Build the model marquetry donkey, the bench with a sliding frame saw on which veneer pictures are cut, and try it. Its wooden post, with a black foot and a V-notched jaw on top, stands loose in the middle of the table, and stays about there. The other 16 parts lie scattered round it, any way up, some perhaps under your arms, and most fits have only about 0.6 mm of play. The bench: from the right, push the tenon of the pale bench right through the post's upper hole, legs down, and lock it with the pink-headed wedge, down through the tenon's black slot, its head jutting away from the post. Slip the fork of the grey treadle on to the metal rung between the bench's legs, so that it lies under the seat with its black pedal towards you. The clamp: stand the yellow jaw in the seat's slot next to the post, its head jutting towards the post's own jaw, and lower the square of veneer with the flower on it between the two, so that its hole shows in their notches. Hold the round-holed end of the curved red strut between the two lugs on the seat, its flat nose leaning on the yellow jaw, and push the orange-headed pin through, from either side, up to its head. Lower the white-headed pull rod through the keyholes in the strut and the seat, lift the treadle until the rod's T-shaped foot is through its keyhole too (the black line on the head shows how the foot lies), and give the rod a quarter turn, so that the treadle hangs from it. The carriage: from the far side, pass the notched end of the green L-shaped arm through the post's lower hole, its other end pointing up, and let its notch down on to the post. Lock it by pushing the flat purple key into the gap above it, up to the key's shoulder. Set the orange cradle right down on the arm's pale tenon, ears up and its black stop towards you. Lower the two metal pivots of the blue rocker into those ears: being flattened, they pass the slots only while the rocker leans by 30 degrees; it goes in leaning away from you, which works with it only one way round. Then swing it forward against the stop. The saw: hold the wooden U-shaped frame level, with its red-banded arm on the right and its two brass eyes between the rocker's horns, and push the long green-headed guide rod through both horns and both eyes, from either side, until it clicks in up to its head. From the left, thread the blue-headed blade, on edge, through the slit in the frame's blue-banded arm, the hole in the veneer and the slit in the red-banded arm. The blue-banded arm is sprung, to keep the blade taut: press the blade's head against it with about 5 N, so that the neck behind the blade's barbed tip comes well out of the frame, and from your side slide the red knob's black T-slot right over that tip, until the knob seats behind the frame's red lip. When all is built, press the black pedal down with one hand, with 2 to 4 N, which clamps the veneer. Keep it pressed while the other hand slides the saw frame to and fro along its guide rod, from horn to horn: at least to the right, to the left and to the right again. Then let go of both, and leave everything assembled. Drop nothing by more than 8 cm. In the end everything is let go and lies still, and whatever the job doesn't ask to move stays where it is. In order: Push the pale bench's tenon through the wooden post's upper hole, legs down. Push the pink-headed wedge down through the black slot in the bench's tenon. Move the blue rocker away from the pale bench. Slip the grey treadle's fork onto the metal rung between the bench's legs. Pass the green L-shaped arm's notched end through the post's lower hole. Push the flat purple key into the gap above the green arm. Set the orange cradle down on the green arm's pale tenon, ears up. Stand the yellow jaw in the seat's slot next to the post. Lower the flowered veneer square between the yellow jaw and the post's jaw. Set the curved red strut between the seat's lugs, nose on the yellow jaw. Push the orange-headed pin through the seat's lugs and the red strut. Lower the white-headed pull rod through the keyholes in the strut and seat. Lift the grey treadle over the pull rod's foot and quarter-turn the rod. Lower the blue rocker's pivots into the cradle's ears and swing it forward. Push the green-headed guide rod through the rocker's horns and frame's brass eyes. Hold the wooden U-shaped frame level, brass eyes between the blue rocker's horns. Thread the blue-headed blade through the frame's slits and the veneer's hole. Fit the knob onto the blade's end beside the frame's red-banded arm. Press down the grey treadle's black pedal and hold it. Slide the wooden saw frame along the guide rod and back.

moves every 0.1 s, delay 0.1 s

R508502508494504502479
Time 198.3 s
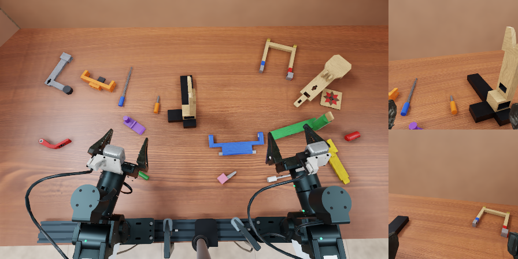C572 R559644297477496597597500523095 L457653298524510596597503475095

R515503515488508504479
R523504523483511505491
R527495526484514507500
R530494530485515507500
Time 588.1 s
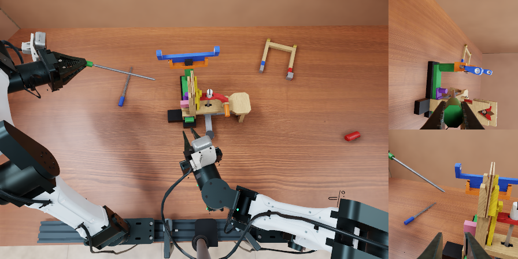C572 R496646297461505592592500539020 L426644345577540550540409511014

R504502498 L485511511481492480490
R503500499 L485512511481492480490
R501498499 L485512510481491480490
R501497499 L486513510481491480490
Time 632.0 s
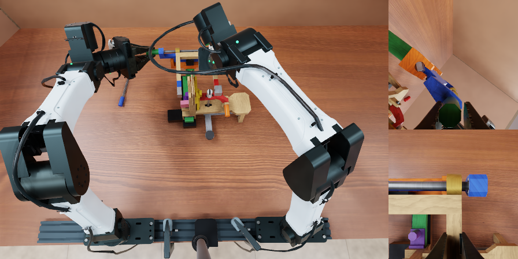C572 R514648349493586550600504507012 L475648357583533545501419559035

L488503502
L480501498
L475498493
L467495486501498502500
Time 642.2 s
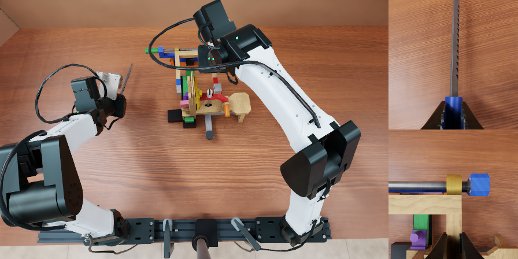C572 R514648351492587549600505507012 L435686342512574566596508474013

L506469488511524510490
L508473485510526510490
L509476483510526510490
L510477482510527510490
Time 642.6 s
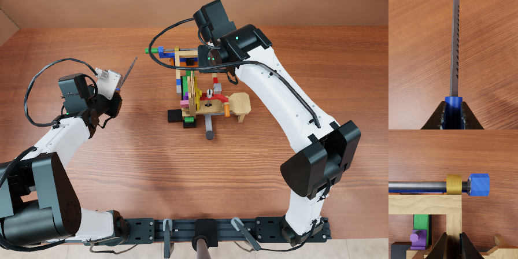C572 R514648351492587549600505507012 L436678341519570569587520455013

L510477482511527510490
L511476482512527510490
L511474483512527510490
L511472483513527510490
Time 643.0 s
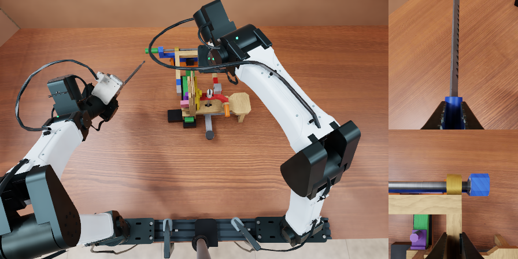C572 R514648351492587549600505507012 L438673337529567568573531439013

L510469485515527510490
L509464488517527510490
L509461489518527510490
L510461489518526510490
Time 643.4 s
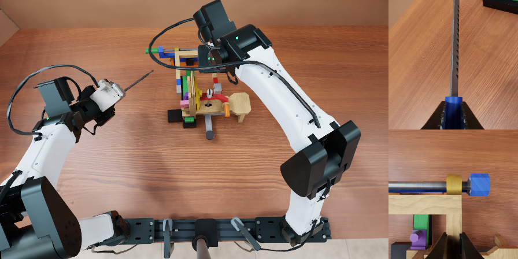C572 R514648351492587549600505507012 L440668333539565565554541426013

L510462489519526510490
L509462489519526509490
L508463488519527509490
L509462488519527509490
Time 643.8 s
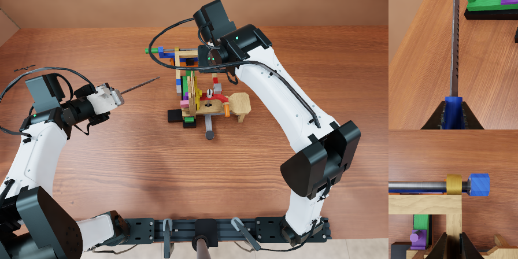C572 R514648351492587549600505507012 L442661330548563561532552421013

L510461488520527509490
L514463489520525508490
L517465490520523507490
L517473492516516504490
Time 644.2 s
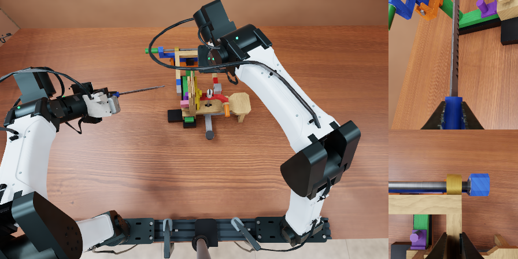C572 R514648351492587549600505507012 L445654327557560556509563423013

L515478494513511502490
L516482495509507500490
L515485495507505499490
L512487494505504498490
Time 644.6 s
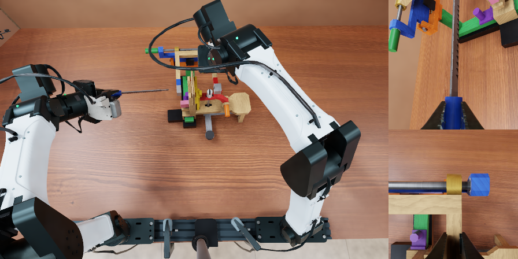C572 R514648351492587549600505507012 L448651328558558557502569427013

L509490493504503497490
L507492493503502497490
L507492493503502497490
L507493492502502497490
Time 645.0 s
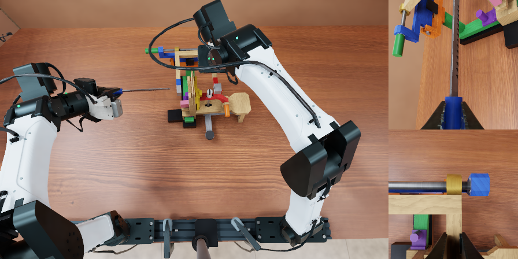C572 R514648351492587549600505507012 L448650328558558557501570429013

L508493491502502497490
L507495492501502497490
L505498495500502497490
L503501497
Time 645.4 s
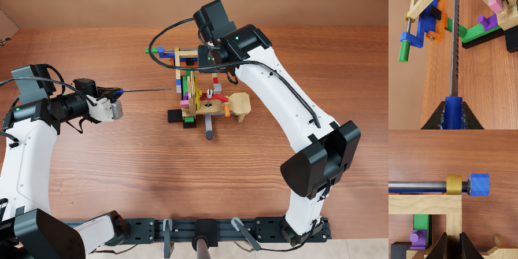C572 R514648351492587549600505507012 L450648327560555558501572431013

L502502498
L500503498
L500502499
hold
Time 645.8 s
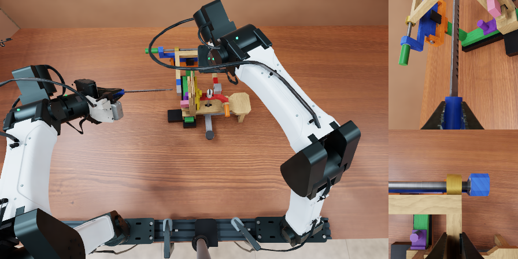C572 R514648351492587549600505507012 L450648326561554557502572430013

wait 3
L501501500
L502501500
L502500500
L502499501
L502499501
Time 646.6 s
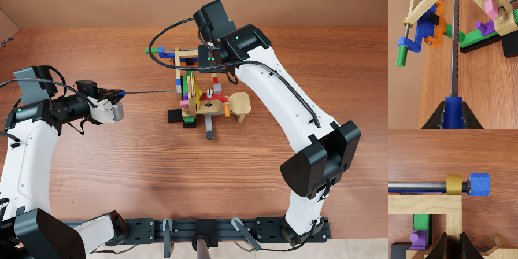C572 R514648351492587549600505507012 L451648326562555556501571430013

L502499501
L502498502
L501497502500499500490
L501497502
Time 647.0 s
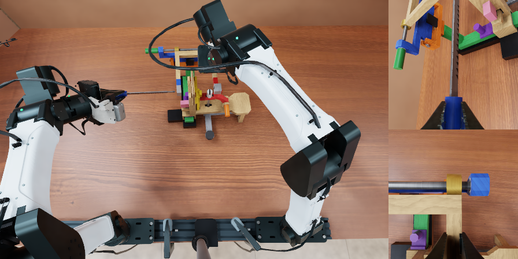C572 R514648351492587549600505507012 L452649326563555555501570429013

L501497503
L501496503
L501497502
L501497502
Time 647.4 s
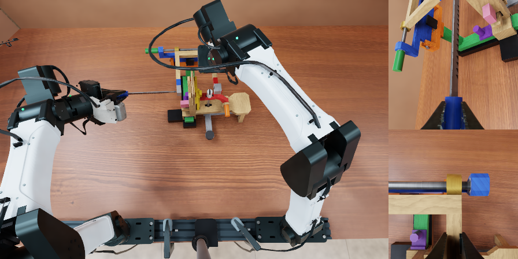C572 R514648351492587549600505507012 L453649325563555555501570428013

L501497502
L500497503
L501497503
L501497503
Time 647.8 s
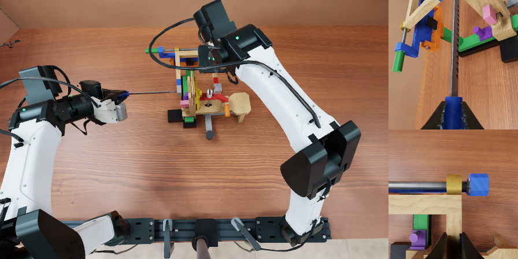C572 R514648351492587549600505507012 L453649326563555555502570429013

L502497503
L502497503
L502497502
L503497502
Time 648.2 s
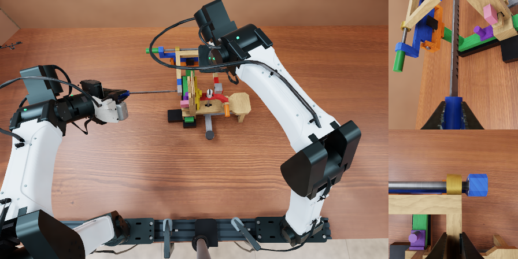C572 R514648351492587549600505507012 L454649326563555555502570429013

L504497502
L505497502
L505497502
L506497502
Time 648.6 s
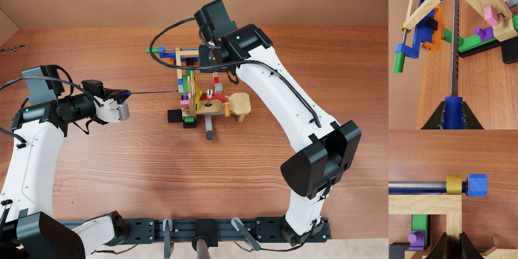C572 R514648351492587549600505507012 L455649326562555556501570429013

L506498502
L506498502
L507498501
L507497501
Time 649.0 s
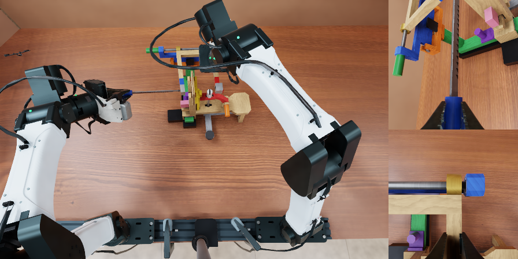C572 R515648351493587550600504507012 L456649326562555556502570429013

L507497501
L508498502
R498500499 L508498502
R497500499 L509498501
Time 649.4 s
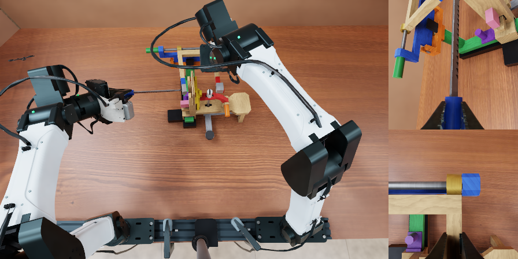C572 R516648351494586550600504506012 L457649326561555556502570429013

R496500498 L508498501
R496500499 L508497500
R497500499 L504499500
hold
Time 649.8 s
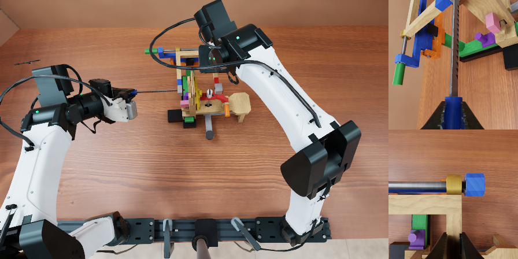C572 R514648350492587549600505507012 L459649326562555556501570429013

R502500502 L500498501
R502500502
R502500501
R502499501
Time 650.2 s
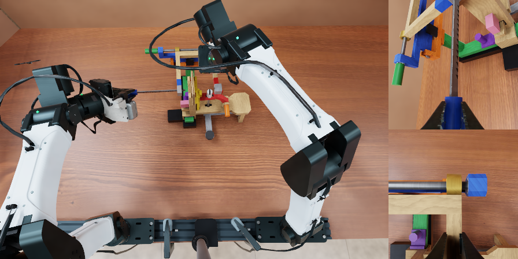C572 R514648350492587549600505507012 L459649326562555556502570429013

R502500501
R502500501
hold
hold
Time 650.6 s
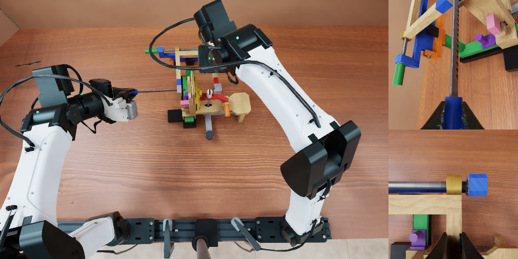C572 R514648351492587549600506507012 L459648327562555556502571429013

hold
L502500500
L504500500
L505500500
L506500501
L506500501
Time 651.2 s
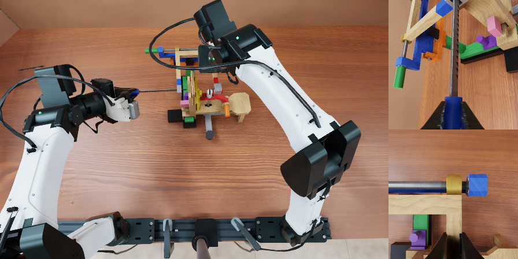C572 R514648351492587549600506507012 L461648327562555556501571430013

L506500501499500500490
L505500500
L505500500
L505500500
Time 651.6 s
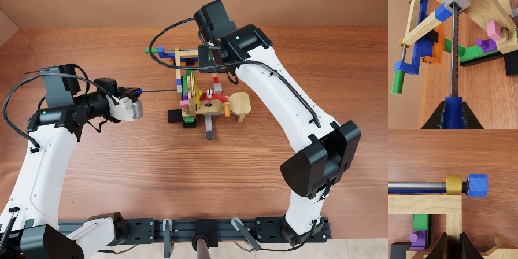C572 R514648351492587549600505507012 L463648327562555556501571429013

L505500500
L504500500
L504500500
L505500500
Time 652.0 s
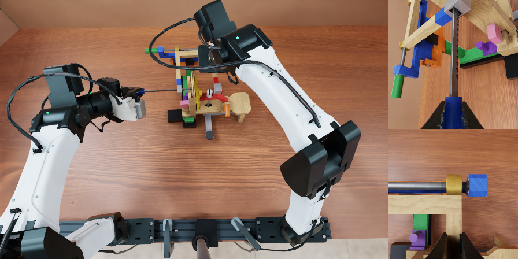C572 R514648351492587549600505507012 L464648327562555556501571429013

L505500500
L505501500
L504500500
L507501501
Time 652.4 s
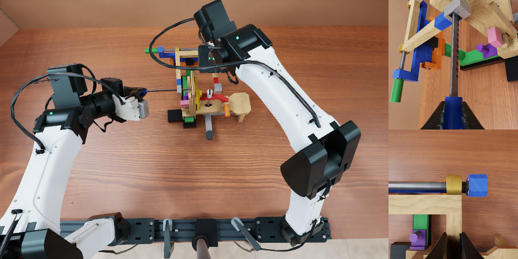C572 R514648351492587549600505507012 L466648327562555556501571429013

L510501501
L512501501
L511501500
L511500500
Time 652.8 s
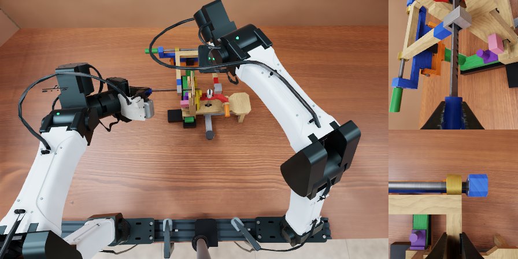C572 R514648351492587549600505507012 L470648327562555556500571430013

L511500500
L507500500
L506500501
L507500501
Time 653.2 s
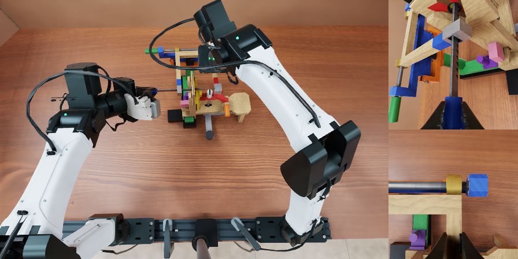C572 R514648351492587549600505507012 L473649327562555556501571429013

L508500501
L506500501
L505500501
L505500501
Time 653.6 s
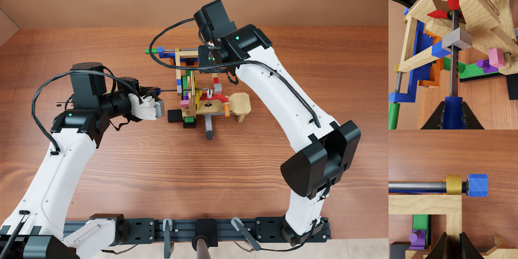C572 R514648351492587549600505507012 L475649328562555556501570429013

L506500501
L504500501
hold
hold
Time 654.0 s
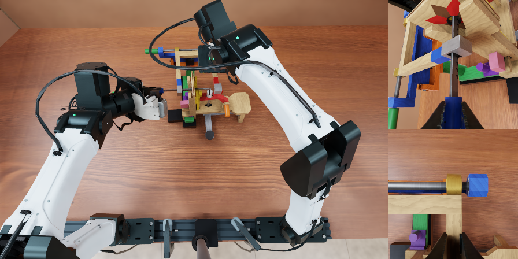C572 R514648351492587549600505507012 L477649328562556556501570429013

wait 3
L501500500
hold
L502500500
L502500500
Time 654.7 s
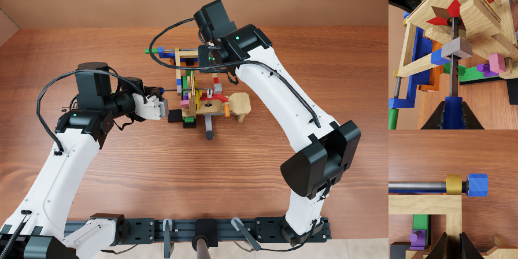C572 R514648351492587549600505507012 L477649328562555556501570429013

L502500500
L502500500
L503500500
L503500500
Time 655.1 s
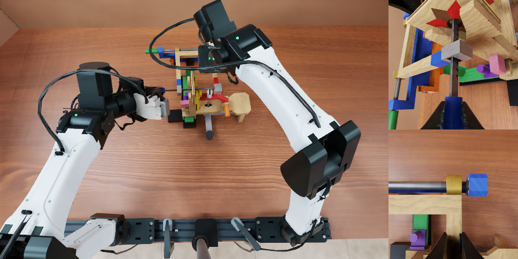C572 R514648351492587549600505507012 L478649328562556556501570429013

L502500500
L502500499
L502500499
L502500500
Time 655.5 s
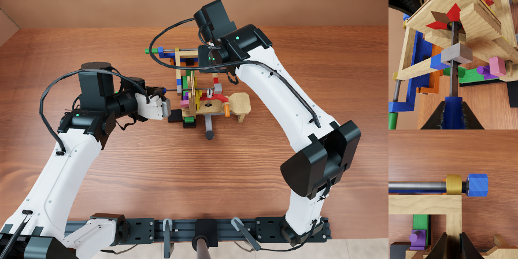C572 R514648351492587549600505507012 L479649328562556556501570429013

L502501500
L502500500
L502500500
L502500500
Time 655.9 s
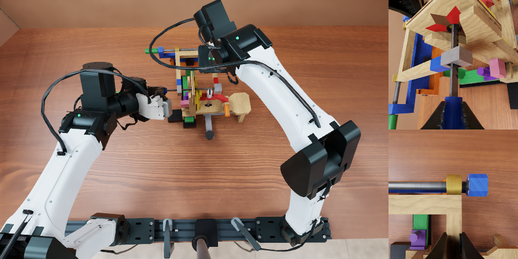C572 R514648351492587549600505507012 L479649328562555556501570429013

L502500500
L503500500
L503500500
L503500500
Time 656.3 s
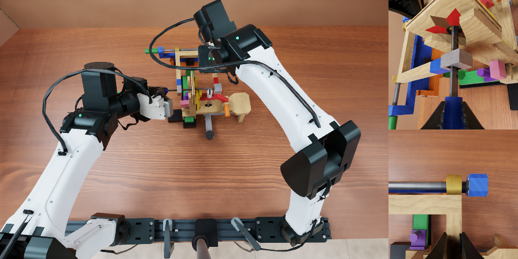C572 R514648351492587549600505507012 L480649328561556556501570429013

L504500500
L505500500
L505500500
L505500500
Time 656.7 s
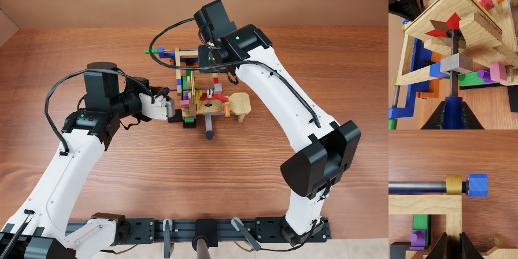C572 R514648351492587549600505507012 L481649328561556556501570429013

L506500500
L506500500
L506500500
L506501500
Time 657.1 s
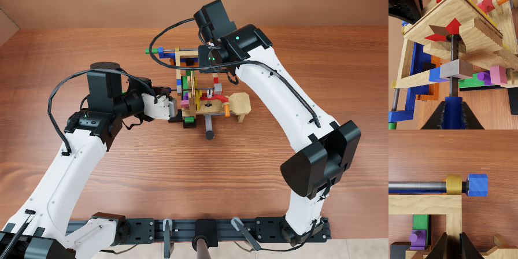C572 R514648351492587549600505507012 L482649328561556556501570429013

L506500500
L507500500
L507500501
L506500500
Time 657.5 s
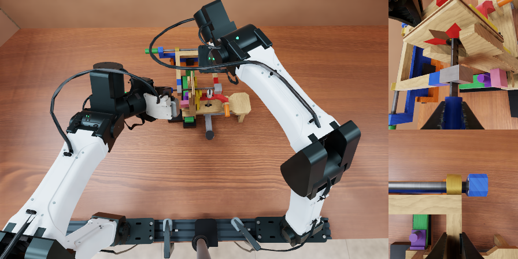C572 R514648351492587549600505507012 L483649328560556557501570429013

L505500500
L505500501
L505500501
L505500500
L504500500
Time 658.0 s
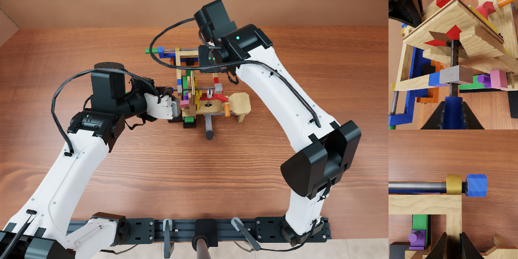C572 R514648351492587549600505507012 L484649328560556557502570429013

L503501500
L503501500
L503501500
hold
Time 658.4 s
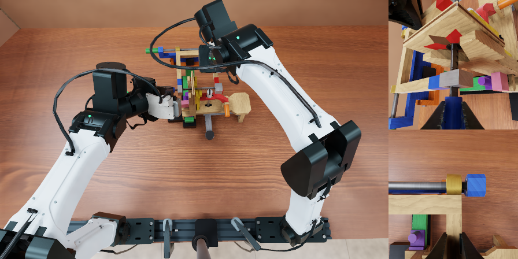C572 R514648351492587549600505507012 L485649328561556557501571429013

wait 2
R499500500500500500523
R499500500500500500523
R499500500500500500516
L498500501
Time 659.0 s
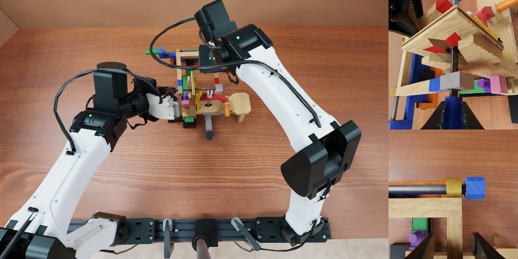C572 R514648351492587549600506506033 L485649328562555556501570429013

L498499501
L498500501
L498499501
L498500501
R501489496 L498499501
R502479492 L498499501
R514474488501504500500 L498499501
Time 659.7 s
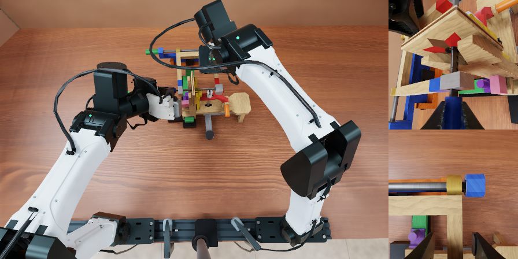C572 R515648349493588547600504506033 L485649328562555556501570429013

R525471488504508500500 L498499501
R526477490504509500500
R533494489502511499500
R542513489499514498500
